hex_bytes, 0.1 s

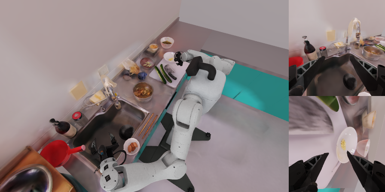R 348 906 1123, -20 73 65, -23 -68 70, 62. L -253 729 221, -43 29 86, 89 -1 45, 82. Camera 993, 0 82 58, 100 1 0

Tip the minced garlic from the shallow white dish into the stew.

7FD7F68408038088058B9800800800800800800000
